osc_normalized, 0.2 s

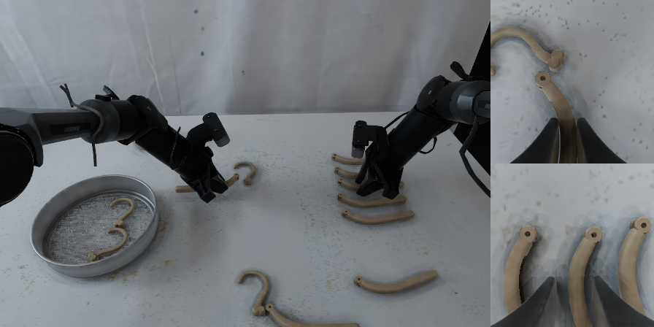R 488 -263 18, 12 33 -94, 98 -19 5, 28. L 485 28 31, 19 -54 -82, -95 -32 -1, 12. Camera 2 -16 485, 77 -1 -64, -2 -100 -1

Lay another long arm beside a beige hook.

[-0.001, 0.007, -0.012, 0.002, 0.019, -0.003, 0.40, 0.005, -0.022, -0.025, -0.003, -0.007, 0.013, 1.00]
